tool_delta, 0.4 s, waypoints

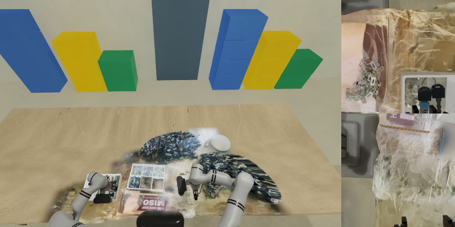R 161 1096 336, 8 100 1, -13 0 99, 63. L -385 1183 372, 1 99 14, -100 1 -1, 21. Camera 1208, 1 73 68, 100 -1 0

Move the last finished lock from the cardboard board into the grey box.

R500500500500500500501 L498501442500500500540
